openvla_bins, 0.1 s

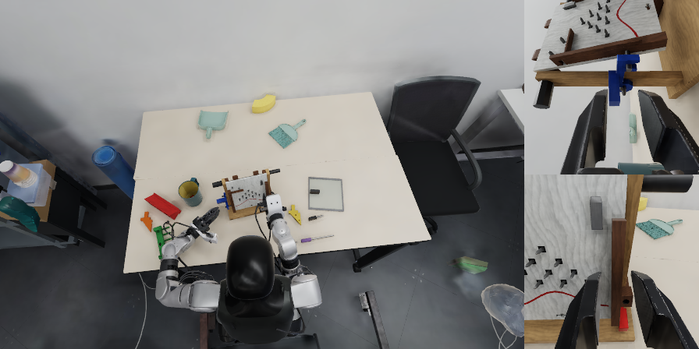R 22 77 1061, -24 -70 68, 97 -22 11, 25. L -172 143 1084, 68 -65 34, 0 46 89, 26. Camera 1110, -2 -48 -88

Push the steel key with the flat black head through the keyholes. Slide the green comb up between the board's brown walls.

134 133 125 123 135 121 75 126 131 123 115 120 123 79
